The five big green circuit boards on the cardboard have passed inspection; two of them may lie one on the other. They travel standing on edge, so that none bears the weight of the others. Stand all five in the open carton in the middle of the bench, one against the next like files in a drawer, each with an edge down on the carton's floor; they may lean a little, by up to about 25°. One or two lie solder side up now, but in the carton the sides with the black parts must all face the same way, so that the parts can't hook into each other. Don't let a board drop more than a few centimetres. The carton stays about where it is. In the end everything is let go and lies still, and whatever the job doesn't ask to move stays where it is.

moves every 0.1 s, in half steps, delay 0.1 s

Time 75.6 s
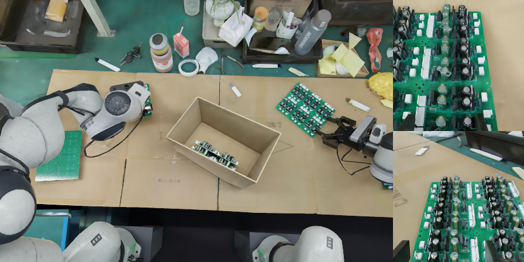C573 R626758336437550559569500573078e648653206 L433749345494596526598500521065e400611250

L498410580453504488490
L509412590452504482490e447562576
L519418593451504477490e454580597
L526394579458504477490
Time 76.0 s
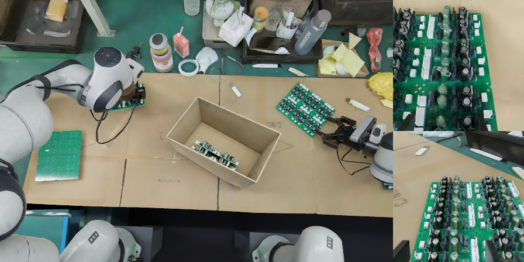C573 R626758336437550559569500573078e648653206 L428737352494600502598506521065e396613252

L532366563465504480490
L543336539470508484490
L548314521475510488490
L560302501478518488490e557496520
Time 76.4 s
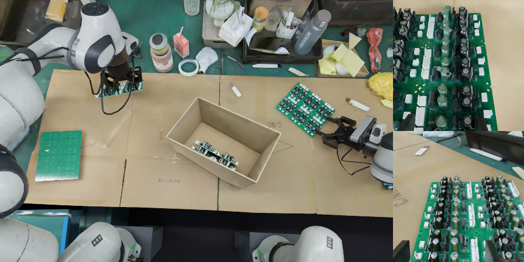C573 R626758336437550559569500573078e648653206 L429721358500598483598503520064e394620260

L570302487479522490490e561494520
L574306475480528492490
L575310465481532493490
L583318455486534493490
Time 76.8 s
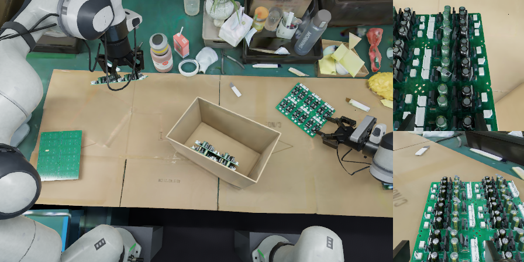C573 R626758336437550559569500573078e648653206 L437695355500596470599503511064e400620263

L589324446486534493490
L601340435487534492490
L612352426490536492490
L625374417492536491490e577484490
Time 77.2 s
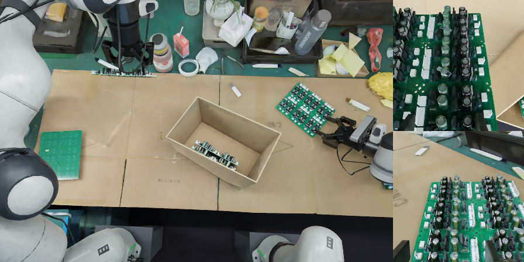C573 R626758336437550559569500573078e648653206 L449673346495593463600504496064e409619265

L632392410494536492490e576480481
L637412402497538492490
L636426398499538496490
L637444395499538496490
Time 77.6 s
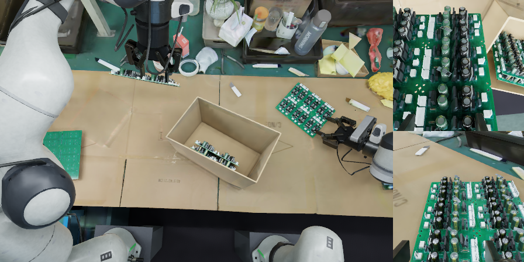C573 R626758336437550559569500573078e648653206 L469660333490592461598502480064e419618264

L639456391499536496490
L640470388499534496490
L640480386498530497490
L640486386499524498490
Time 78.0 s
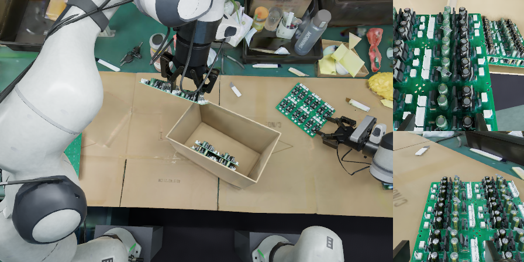C573 R626758336437550559569500573078e648653206 L487655321485592464593501464064e427616261

L641488387499520498490e568498476
L640494393499514496490e568502479
L637498399498510494490
L602518430498506494490
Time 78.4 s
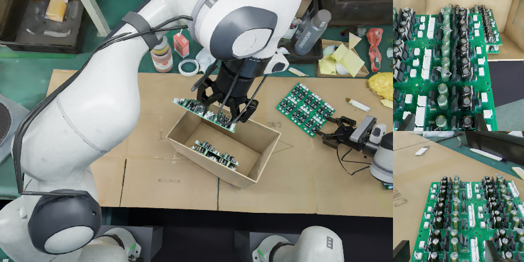C573 R626758336437550559569500573078e648653206 L510656302479592466588503453064e436616258

L571540455497502492490
L539544479496500493490
L519542492496498493490
L508522494494498494490
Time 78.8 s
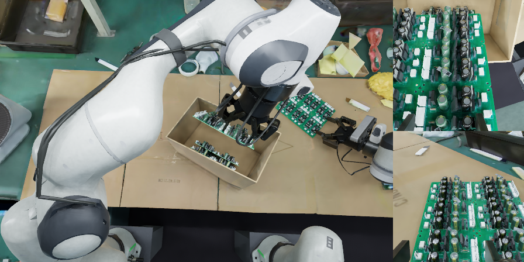C573 R626758336437550559569500573078e648653206 L521662295478592467587503451064e440616257

L507504493496498493490
L509492492498500494490
L511488491498500494490
L512486489498502494490
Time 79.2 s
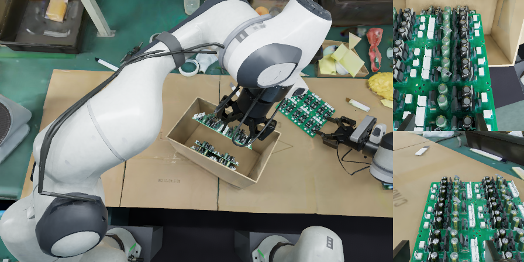C573 R626758336437550559569500573078e648653206 L520665296479592466588503452064e439616258

L512486489498502494490
L512486489498502494490
L512486489498502494490
L512486489498502494490
L511488491
L506488494
L501490497
